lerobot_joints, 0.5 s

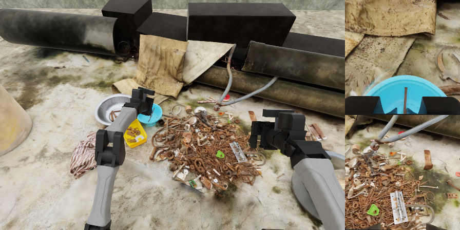R joints 0 72 71 -41 0 0, 338 -304 231, 74 1 -67, 1 -100 0, 74. L joints -7 149 130 -22 12 9, 644 200 47, 71 -29 -64, -37 -93 1, 15. Camera -51 34 848, 64 3 -76, 3 -100 -1
{"right_j1.pos": 0.1, "right_j2.pos": 72.4, "right_j3.pos": 71.2, "right_j4.pos": -41.1, "right_j5.pos": -0.5, "right_j6.pos": -0.4, "right_grip.pos": 100, "left_j1.pos": -6.7, "left_j2.pos": 148.9, "left_j3.pos": 130.2, "left_j4.pos": -22.3, "left_j5.pos": 11.8, "left_j6.pos": 9.2, "left_grip.pos": 21}

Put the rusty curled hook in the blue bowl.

{"right_j1.pos": 0.1, "right_j2.pos": 72.4, "right_j3.pos": 71.2, "right_j4.pos": -41.1, "right_j5.pos": -0.5, "right_j6.pos": -0.4, "right_grip.pos": 100, "left_j1.pos": -8.2, "left_j2.pos": 137.6, "left_j3.pos": 126.3, "left_j4.pos": -28.7, "left_j5.pos": 14.4, "left_j6.pos": 15.7, "left_grip.pos": 22}
